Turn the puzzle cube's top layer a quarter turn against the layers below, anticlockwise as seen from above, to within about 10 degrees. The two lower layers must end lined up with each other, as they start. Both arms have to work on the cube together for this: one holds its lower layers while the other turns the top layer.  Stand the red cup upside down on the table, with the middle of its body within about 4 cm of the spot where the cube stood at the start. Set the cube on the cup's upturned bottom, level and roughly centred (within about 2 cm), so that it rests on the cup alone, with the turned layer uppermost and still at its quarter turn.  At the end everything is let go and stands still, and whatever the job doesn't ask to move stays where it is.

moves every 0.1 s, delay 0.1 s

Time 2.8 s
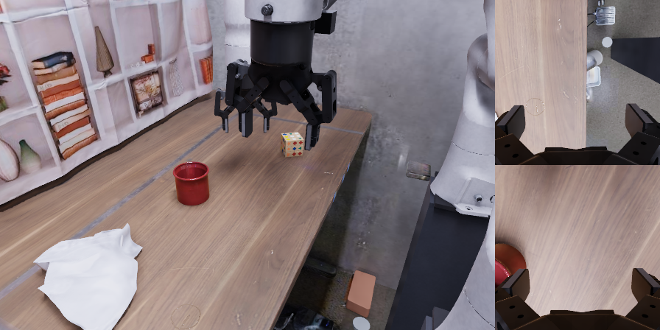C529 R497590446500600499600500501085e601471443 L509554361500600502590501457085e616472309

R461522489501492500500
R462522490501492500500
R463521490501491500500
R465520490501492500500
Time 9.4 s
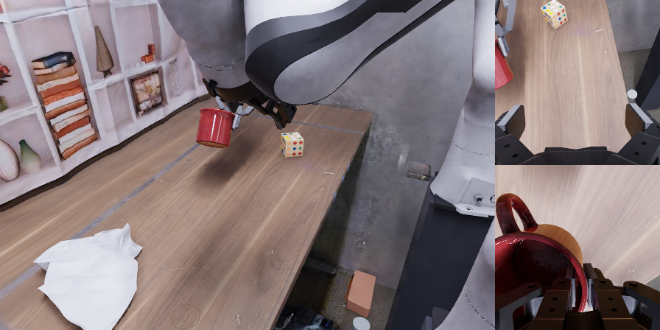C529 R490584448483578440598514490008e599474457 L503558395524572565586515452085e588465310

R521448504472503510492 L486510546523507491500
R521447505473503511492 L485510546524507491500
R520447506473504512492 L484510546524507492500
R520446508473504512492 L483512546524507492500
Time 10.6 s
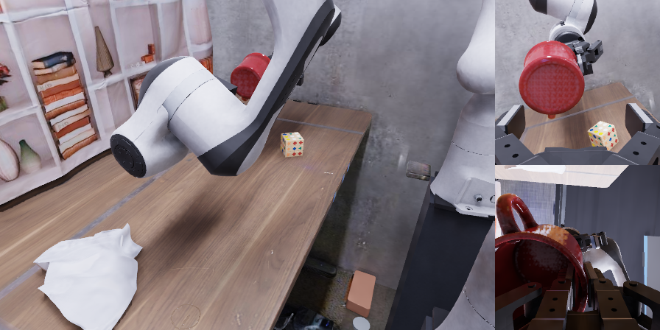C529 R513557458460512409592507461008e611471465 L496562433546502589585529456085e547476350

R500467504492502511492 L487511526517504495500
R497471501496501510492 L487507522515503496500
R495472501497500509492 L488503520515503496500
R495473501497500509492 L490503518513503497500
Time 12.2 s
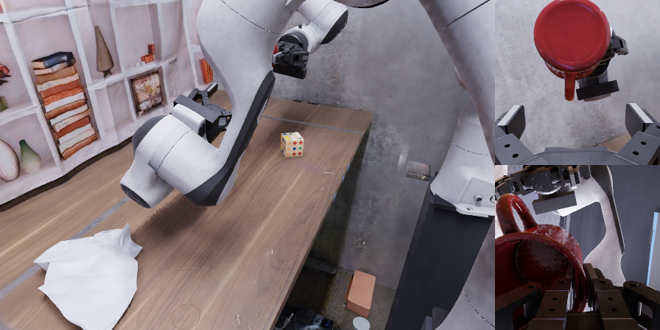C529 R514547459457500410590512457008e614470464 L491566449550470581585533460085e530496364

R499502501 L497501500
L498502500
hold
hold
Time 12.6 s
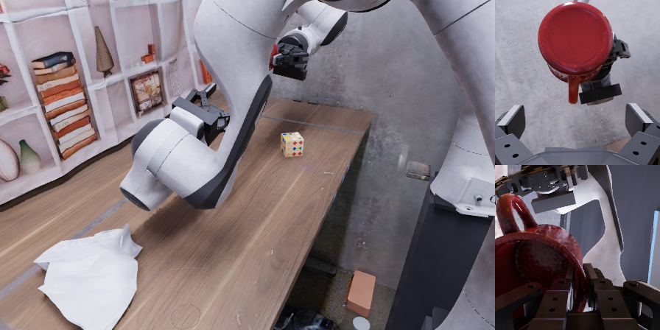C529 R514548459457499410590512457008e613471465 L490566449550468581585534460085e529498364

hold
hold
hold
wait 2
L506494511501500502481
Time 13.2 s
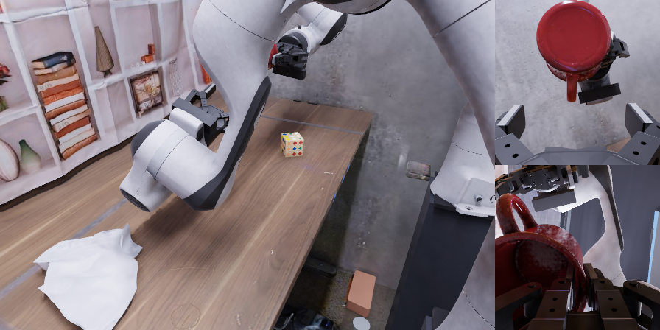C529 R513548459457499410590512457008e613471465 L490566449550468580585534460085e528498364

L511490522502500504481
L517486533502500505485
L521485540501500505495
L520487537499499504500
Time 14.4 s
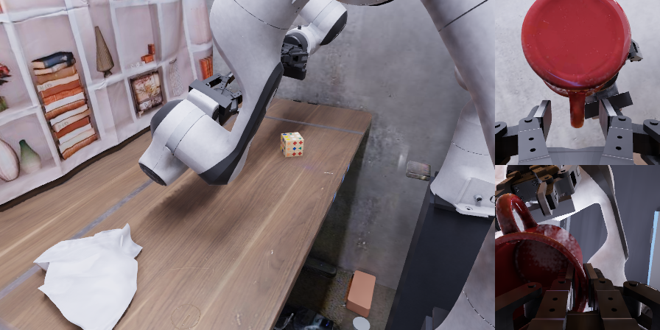C529 R513548459457499410590512457008e613471465 L497561463552467578583539461037e532496367

L503499500498499500468
L503499500498500500478
R502502498 L502499500499500500488
R502502499 L502499500499500500488
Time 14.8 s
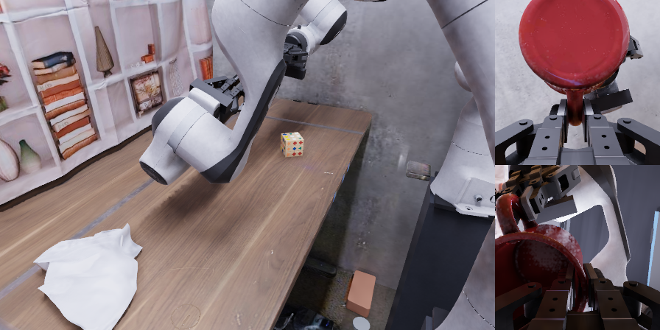C529 R513548460457499410590513457008e613471465 L497561463551468580584539462012e533495367

R502502499 L502499501500500500488
R501502499 L502499501
R501502499 L502499501
R501502499 L501499501
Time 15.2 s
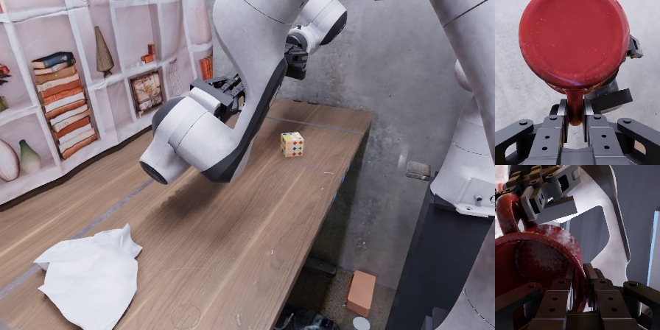C529 R513548459457499410590512457008e613471465 L497561462551469580584539462012e533495367

L501499501
R501501499500500500532 L501499501
R501501499500500500532 L501499501
R501501500500500500531 L501498501
R500501500501500500521
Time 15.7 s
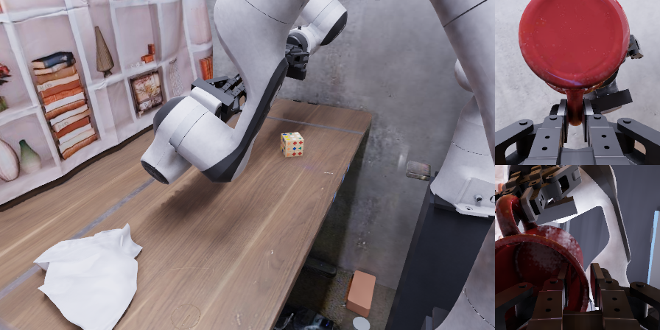C529 R513548459457499410590512457023e613471465 L498561463552469580584539461012e533495367

R500500500501500500512 L496500498
L495500497
L495501497
L496500498
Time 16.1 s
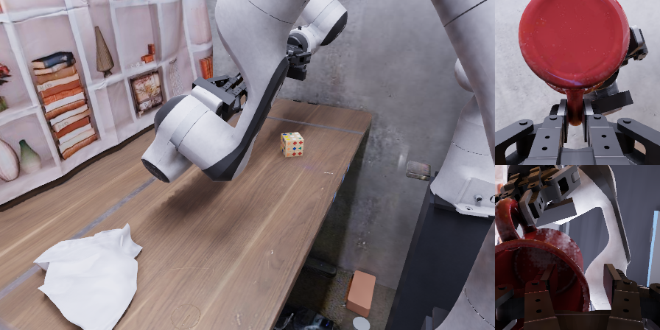C529 R513548459457499410590512457040e613471465 L498560463552469580583539461012e534495367

L497500498
hold
hold
hold
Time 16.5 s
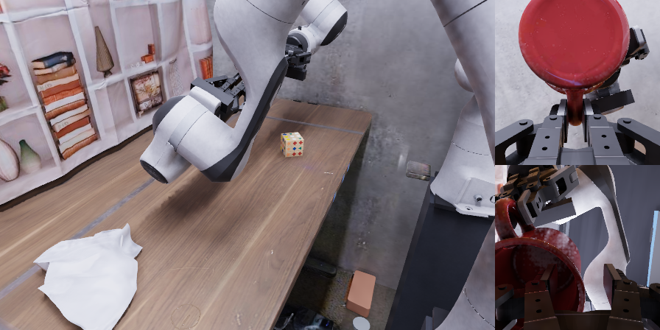C529 R513548459457499410590512457040e613471465 L497560463551469580584539462012e533495367

hold
R504500508
R507500517 L501501500
R513501530501500500500
R518501540501499500500
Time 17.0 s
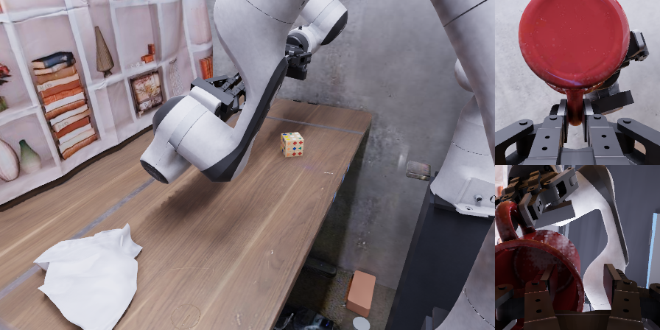C529 R514549461457501410590512458040e613471465 L498560463551469580584539462012e533495367

R518500540501499500500
R517508534505497499540 L501504499496500501490
R513516526510495498540 L502508498493499502490
R510524519515493497540 L505515497485498504490
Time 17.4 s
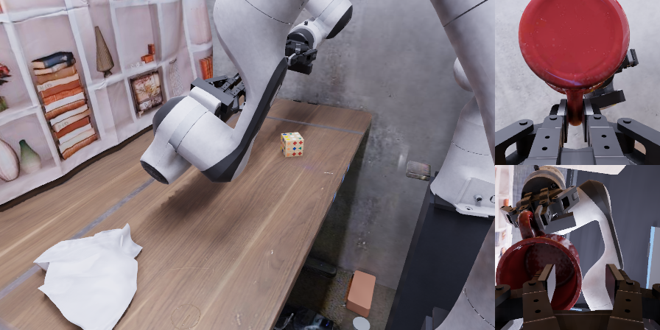C529 R520551471457509410590514458047e615471466 L497561463551469580584539462012e534494366

R506530516520492497533 L509519495478497505490
R505533515522492496524 L513520493473497507490
R504534514523493496515 L516517492471496507490
R505534512523493496506 L518516491470496507490
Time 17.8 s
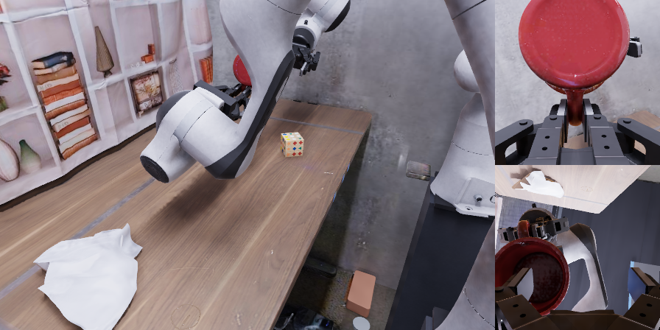C529 R523560477464530411593518468082e615471466 L497568462548486586584535459012e537490365

R506533512524493495500 L519516490470496507490
R507532511524493495500 L518518488470496507490
R508531511525493495500 L517518487470495507490
R509531510525494495500 L516519487471495507490
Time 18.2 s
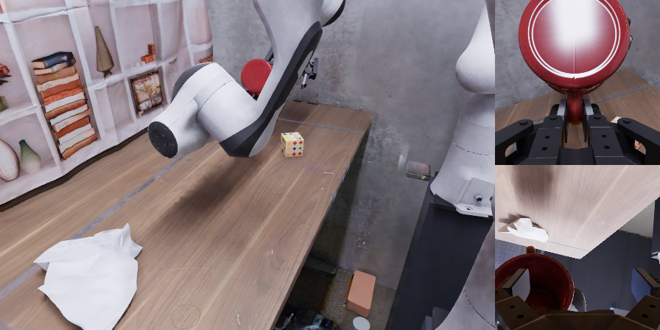C529 R524570481473553420596520480085e614470464 L501575461544514589584528454012e546482362

R510532509524494495500 L515518487471495507490
R512533508524494495500 L514518487471495507490
R514534507524494495500 L513518487471495507490
R514535507524494495500 L512518487471495508490
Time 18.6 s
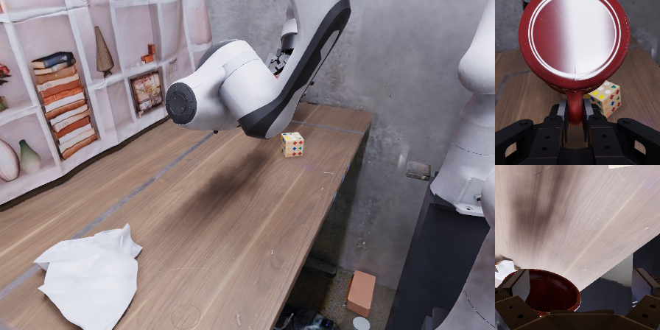C529 R525579486480574435598519493085e614469460 L504583459538541583585520451012e554476359

R514535506524495494500 L511517487472494508490
R515535506524495494500 L510517487472494508490
R515534506524496493500 L510517488472494508490
R515534506524496493500 L509517488472494508490
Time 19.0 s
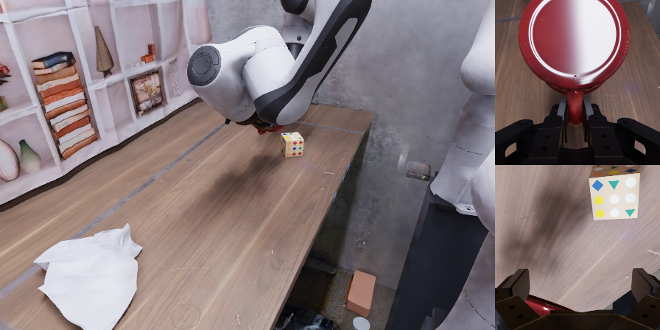C529 R527589491488589456599516505085e614468457 L508590456530565569587511451012e560474359

R515533505523497494500 L508515490474494508490
R513525502516499495500 L505509492481495507490
R513522501514500496500 L503507493484496506490
R512519502512500496500 L500506493485496506490
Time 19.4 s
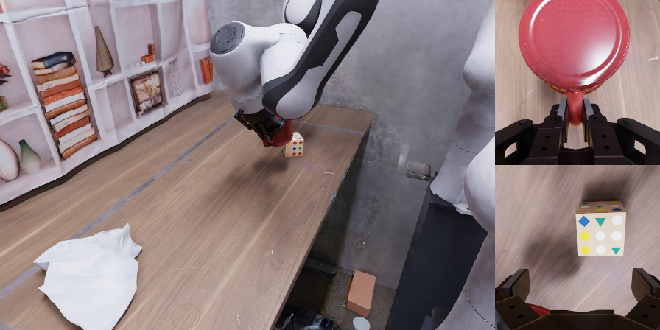C529 R529598494494597477598510514085e613468455 L511596454524582552588504453012e564473360

R512518503512501496500 L499506493486496506490
R511517500510501496500 L498505495488497506490
R510514499507502497500 L497503497491497505490
R509514499506502497500 L496503497491498505490
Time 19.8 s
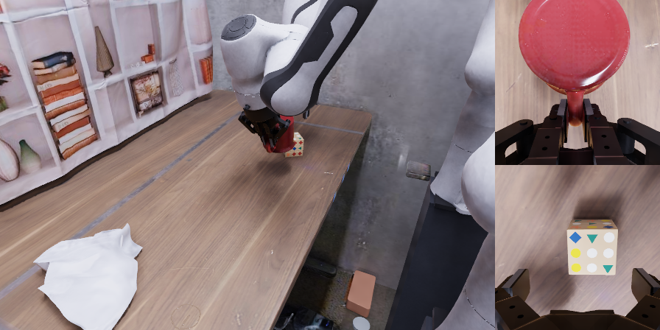C529 R531601496496599490598506518085e613468454 L513599453521588542589500455012e565473361

R509514500505502497500 L495504497491498506490
R509515501506502497500 L495505498491498506490
R509516501506502497500 L495505499491497506490
R508515499504503497500 L495503501493498506490
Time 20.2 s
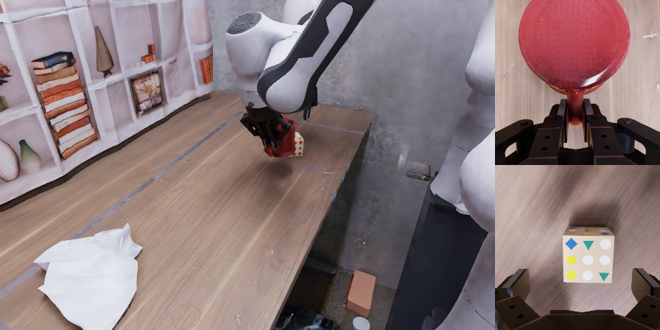C529 R531603497498600497598503521085e613468454 L514600451519592535590498456012e566474362

R508513498502503498500 L493501502496498505490
R507512498500504498500 L492499503498499505490
R506511499499504498500 L491498503498499504490
R506510499499504498500 L491497503499499504490
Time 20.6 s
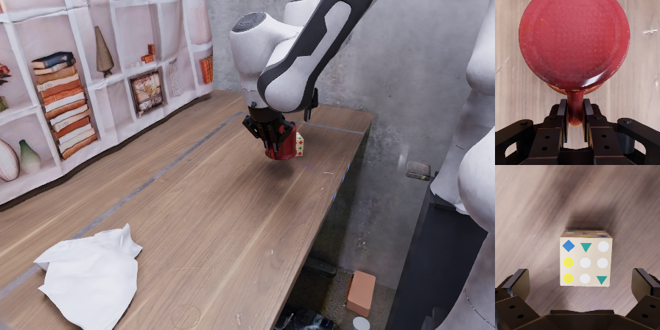C529 R532604497498600500598502521085e613468454 L515602451518593532590497457012e567474363

R506510499499504498500 L491497503499500504490
R505509499499503499500 L493497504499500504490
R503507499 L495497504
R501504500 L497499503
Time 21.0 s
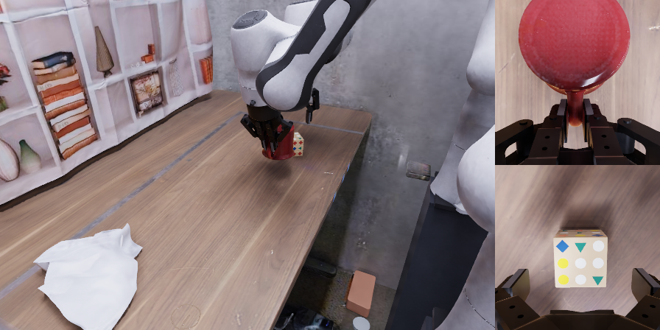C529 R533606496499600500598501519085e612468454 L513601451515594531591499457012e567474363

L498500502
hold
hold
hold
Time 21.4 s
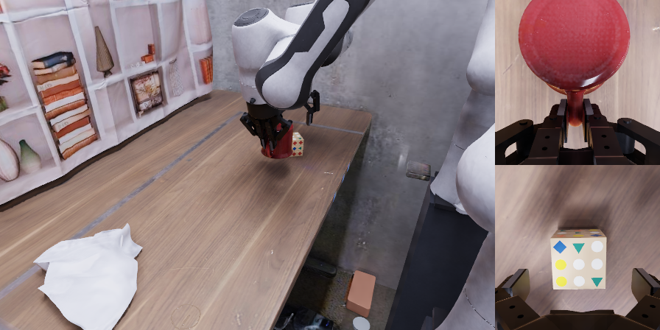C529 R534607496500600500598501518085e611468455 L513601452514594531591500458012e567474363

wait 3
R500507500
R499516500
R500525499
R500533499500499499500
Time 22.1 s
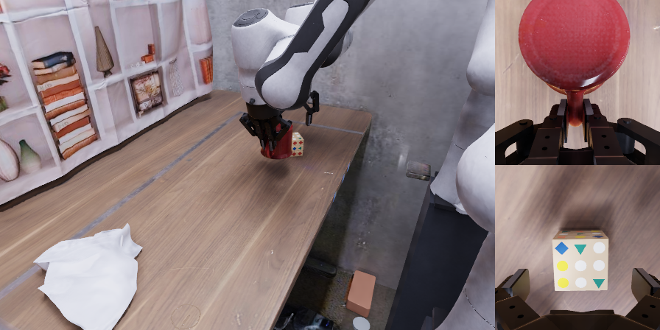C529 R533608497499600500598501518085e611469456 L512601452514594530591500458012e567474364

R501532499
R500527499
R499517500
R499509501
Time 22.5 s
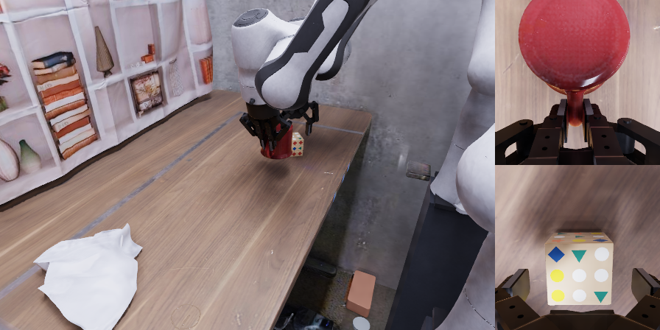C529 R534616496500600500598500519085e607471459 L512601452514594530591500458012e567474364

R498504502
R498502502
R498501502500500500460
R498501502500500500460
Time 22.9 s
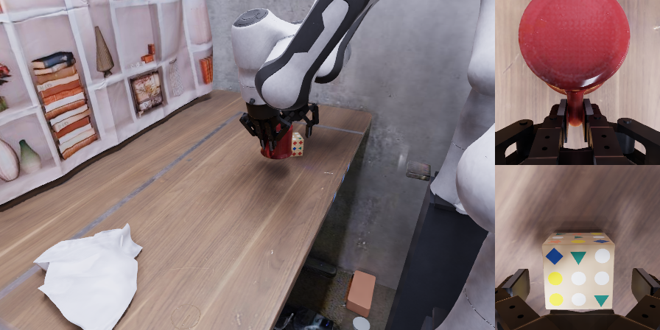C529 R534617496500600500598500519083e606472460 L512601452514594530591500458012e567474364

R498502501500500500460
R498502501500500500460
R499502501500500500460
R499502500499500500460
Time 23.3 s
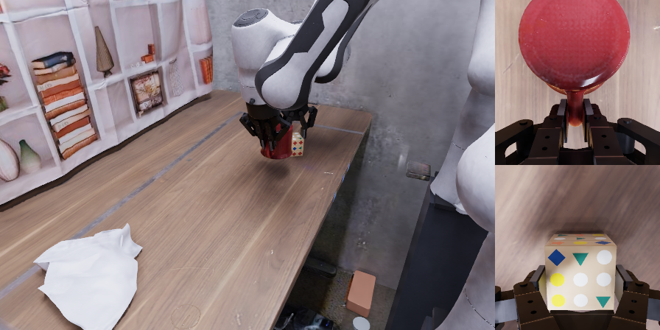C529 R533617496499600500598501519053e606472460 L512601452514594530591500458012e567474364

R500502500499500500460
R500502500499500500460
R500502500
R501502500
R501502500
R501502500
R501494499499501500490
R501486499498502500490
R501471500496504500490
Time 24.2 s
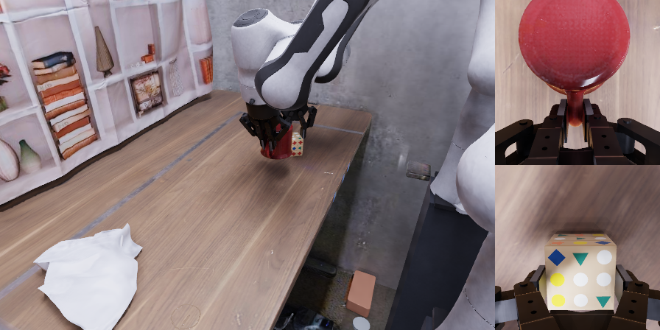C529 R533617496499600500598501519053e606472460 L512601451514594530591500458012e567474364

R502456500494506500490
R503449500494505500490
R507446504491508501490
R512447507489511501490
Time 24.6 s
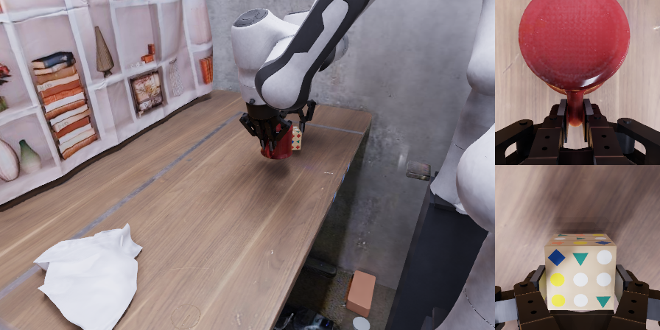C529 R532610498499600495599502511053e608470459 L512601452514594530591500458012e567474364

R516452511485514502490
R517457515484515502490
R516460516483516503490 L504502507
R515461516482516503490 L508504515
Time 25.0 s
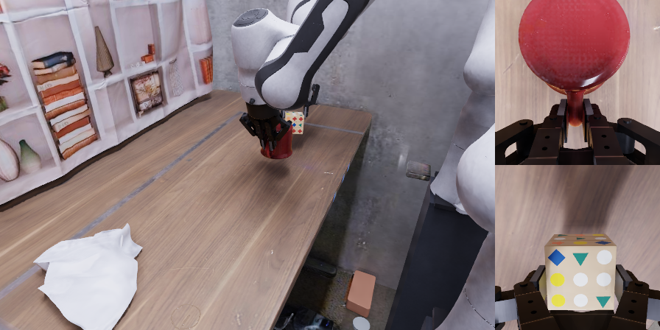C529 R535600503495598483600504495053e614468456 L512601452514594531591500458012e567474364

R512464512483515503490 L513508527
R510465509484513503490 L516512538
R507467506486511503490 L516517544
R506468505486511504490 L515522548
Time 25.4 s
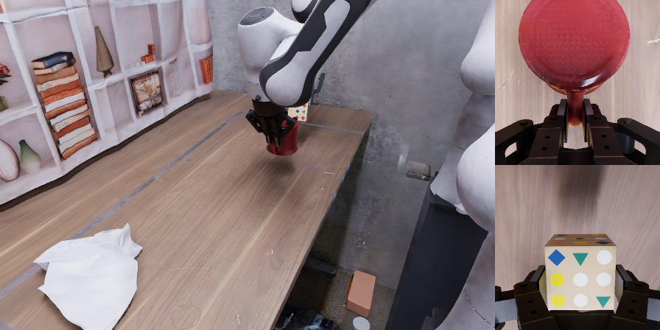C529 R539593509490595470597503477053e616468458 L517601457516594531590500456012e568475365

R505469505487511504490 L515524550
R506470505486511504490 L514525552499497501490
R505471504487510503490 L514526553500497501490
R503473503488510503490 L514527553500497502490
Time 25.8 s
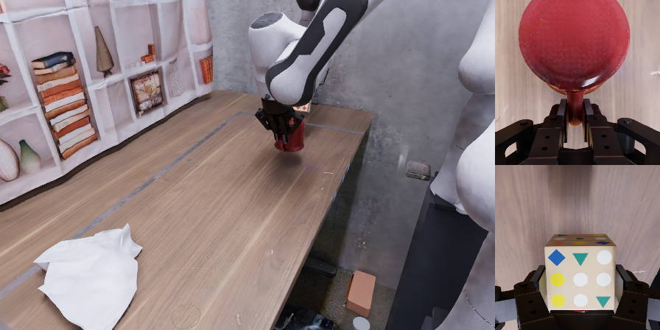C529 R541587513484591462594502465053e617468460 L523604469517594530589499455012e568480373

R501477501490508502490 L511525545500497502490
R498482497493505502490 L506529533500497502490
R497486493495502502490 L501533523500497502490
R496487491496500502490 L497533515500497501490
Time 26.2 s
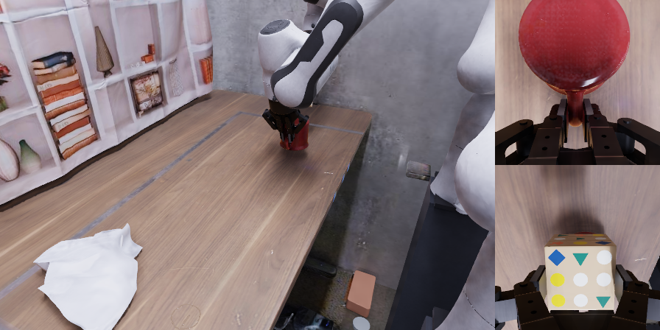C529 R543584516480588458591501458053e618468461 L528610480516594530589499455012e569486380

R496488490496500502490 L496531511500497501490
R496487491496500502490 L497523510501497501490
R496487491496500502490 L497515510502497500490
R497488493497500501490 L497510509502498500490
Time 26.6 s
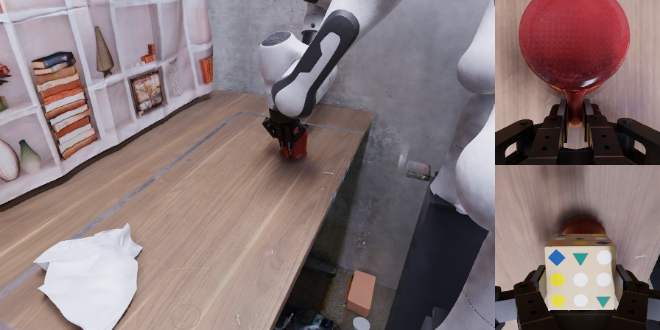C529 R542583515479587456590500457053e618468461 L528616481515595529590499456012e568489384

R499491495 L497507509
R500494497 L497506508502498500540
R501496497 L498507507502498500540
R502498498 L498508506501499501540
